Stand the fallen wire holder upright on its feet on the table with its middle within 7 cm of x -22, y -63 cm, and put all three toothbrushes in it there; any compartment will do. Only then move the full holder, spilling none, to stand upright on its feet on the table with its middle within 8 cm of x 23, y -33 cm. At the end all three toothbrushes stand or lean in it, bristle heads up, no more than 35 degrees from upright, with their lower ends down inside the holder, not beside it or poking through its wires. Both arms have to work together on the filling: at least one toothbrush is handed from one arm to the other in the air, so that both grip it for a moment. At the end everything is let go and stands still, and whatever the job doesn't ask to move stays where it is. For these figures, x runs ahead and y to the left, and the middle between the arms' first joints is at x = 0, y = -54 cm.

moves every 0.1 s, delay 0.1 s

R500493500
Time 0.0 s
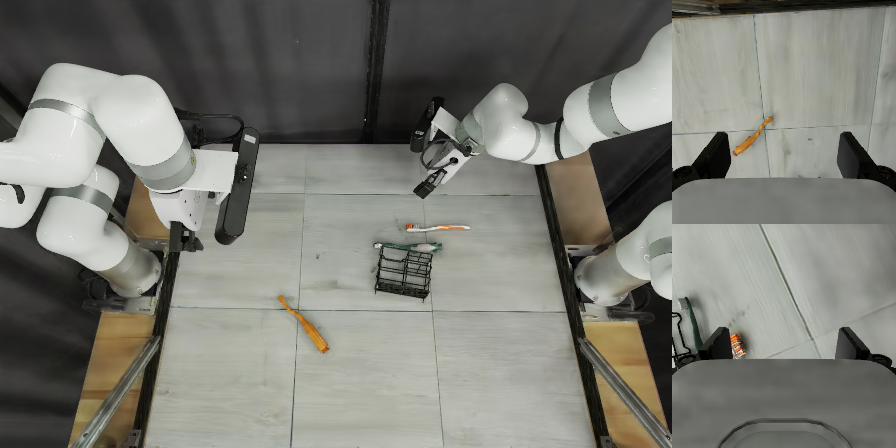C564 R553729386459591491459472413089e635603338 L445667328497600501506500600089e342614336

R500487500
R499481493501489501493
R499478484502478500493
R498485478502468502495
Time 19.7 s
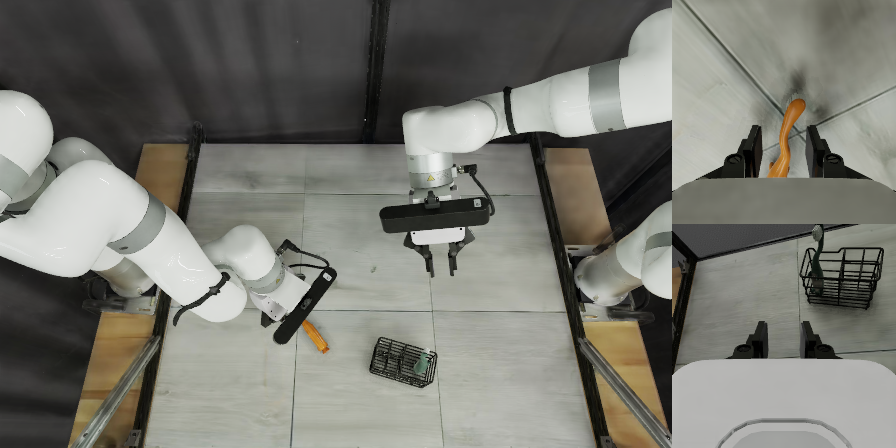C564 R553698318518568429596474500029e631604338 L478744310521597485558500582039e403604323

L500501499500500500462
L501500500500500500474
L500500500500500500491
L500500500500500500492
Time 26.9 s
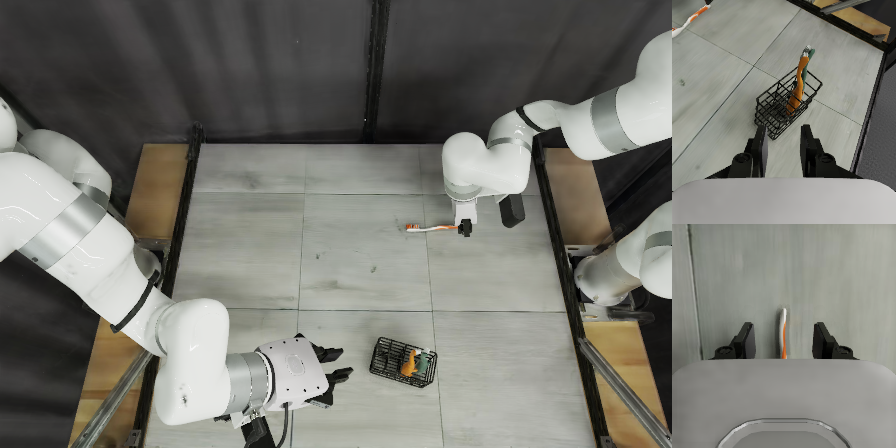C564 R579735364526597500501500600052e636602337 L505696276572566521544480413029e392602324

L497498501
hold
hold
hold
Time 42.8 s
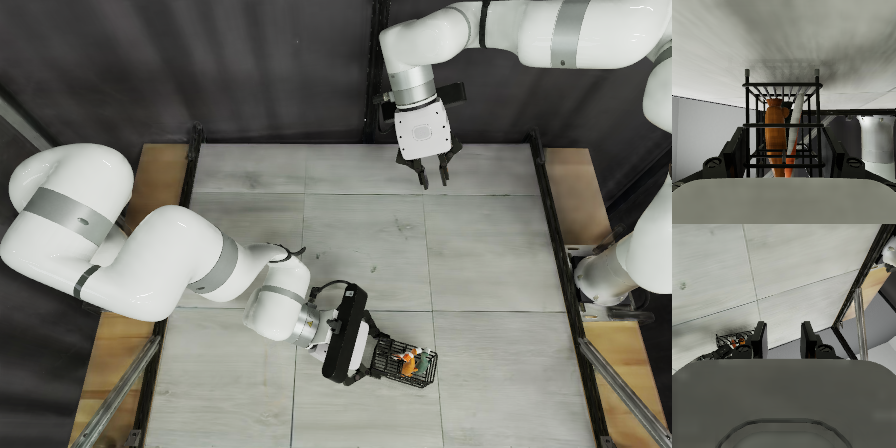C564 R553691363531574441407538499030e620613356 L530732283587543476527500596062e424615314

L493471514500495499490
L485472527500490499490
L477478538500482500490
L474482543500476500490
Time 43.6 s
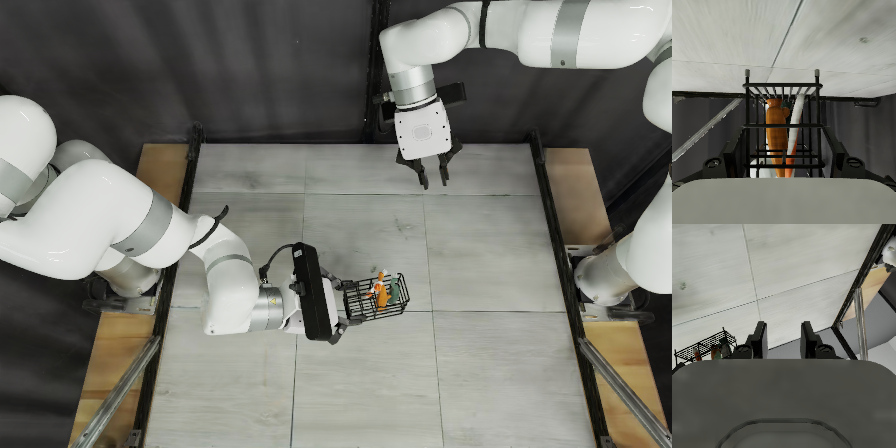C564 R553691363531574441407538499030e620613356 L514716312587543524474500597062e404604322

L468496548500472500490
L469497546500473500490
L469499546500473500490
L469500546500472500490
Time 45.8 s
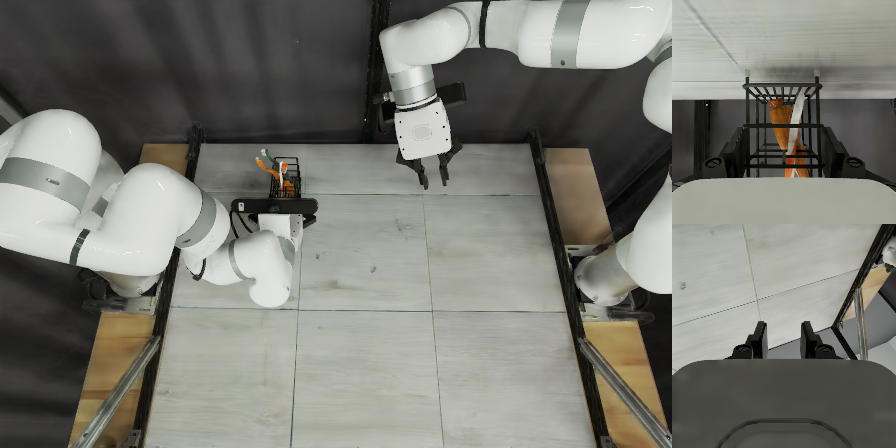C564 R553691363531574441407538499030e620613356 L471730377500542591400500500062e418610320

L500505500
L500505500
L500504500500500500528
L500501500500500500528
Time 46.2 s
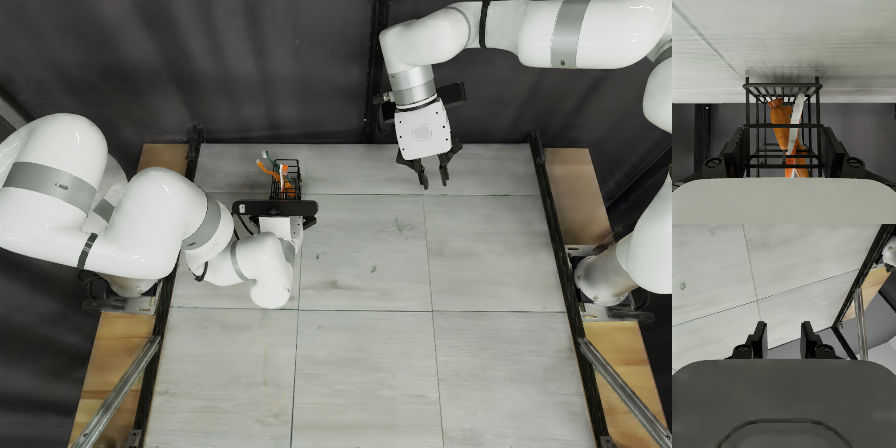C564 R553691363531574441407538499030e620613356 L471732377500542591400500500063e419611320

L500500500500500500525
L500500500500500500509
hold
hold
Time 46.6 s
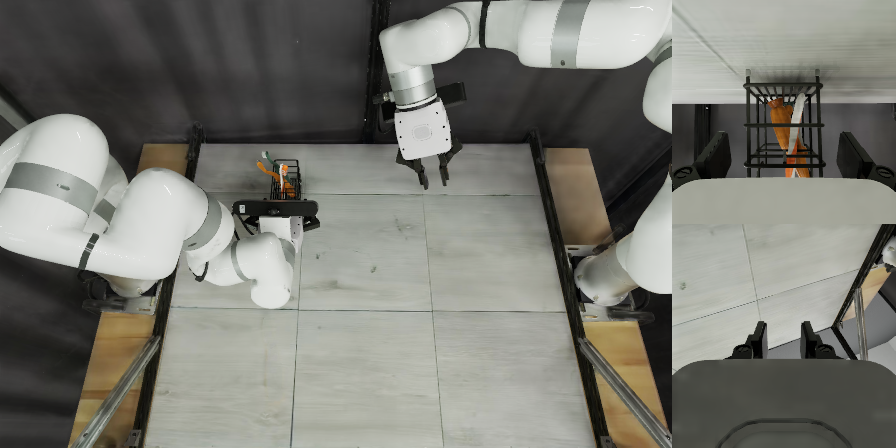C564 R553691363531574441407538499030e620613356 L471732377500542591400500500089e419611320

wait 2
L500498496
L500496491
L501491480
L501487471
L492480466
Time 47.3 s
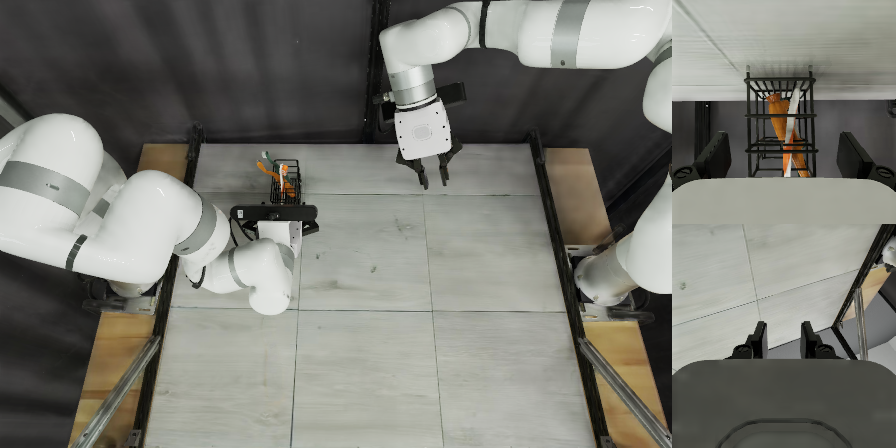C564 R553691363531574441407538499030e620613356 L471730371499542591400499500089e416610320

L481475467
L465474481
L453475495
L460482502
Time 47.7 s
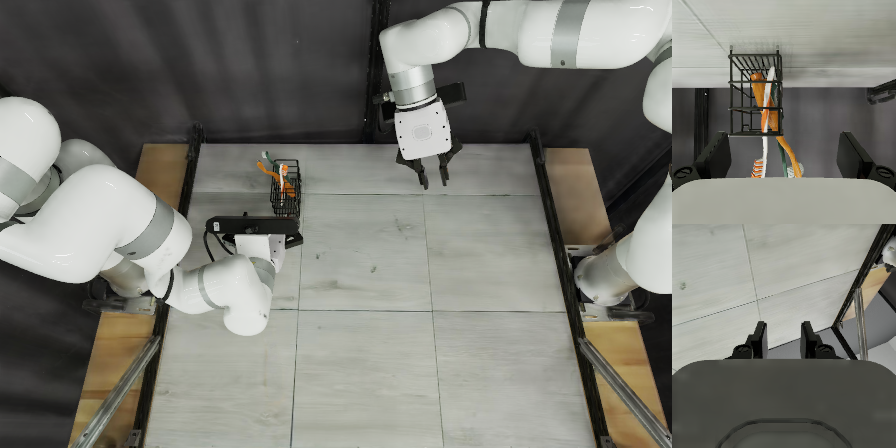C564 R553691363531574441407538499030e620613356 L460719362500542591400500500089e404604322

L475489502
L488495501
L496499500
hold
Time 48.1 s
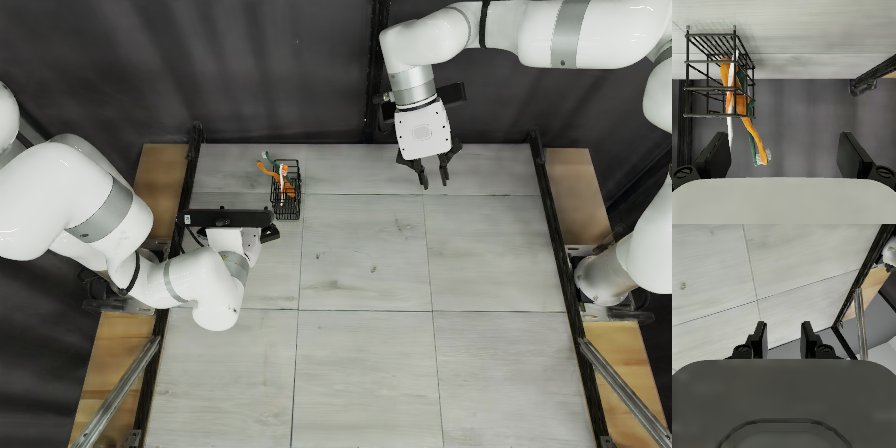C564 R553691363531574441407538499030e620613356 L451715362500542591400500500089e393601328

hold
hold
hold
hold
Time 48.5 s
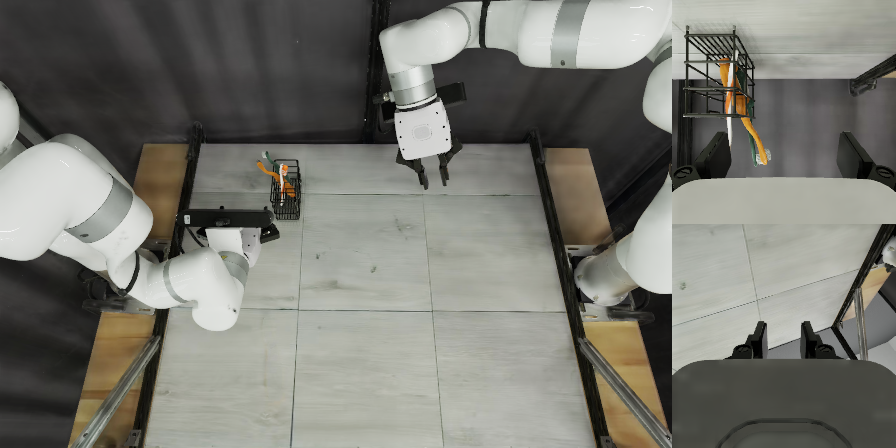C564 R553691363531574441407538499030e620613356 L451715362500542591400500500089e393601328

hold
hold
hold
hold
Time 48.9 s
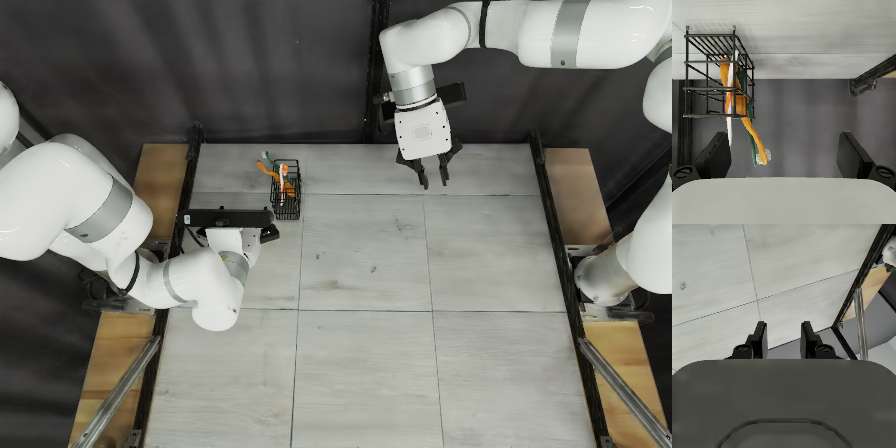C564 R553691363531574441407538499030e620613356 L451715362500542591400500501089e393601328

hold
hold
hold
hold
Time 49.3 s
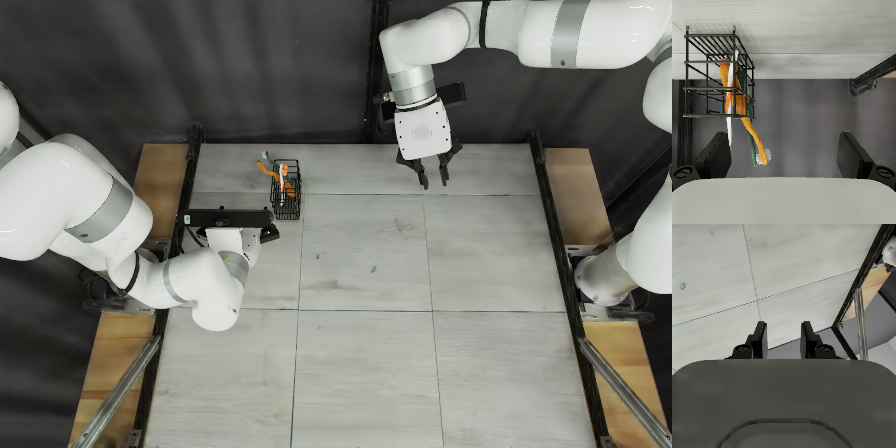C564 R553691363531574441407538499030e620613356 L451715362500542591400500501089e393601328

done
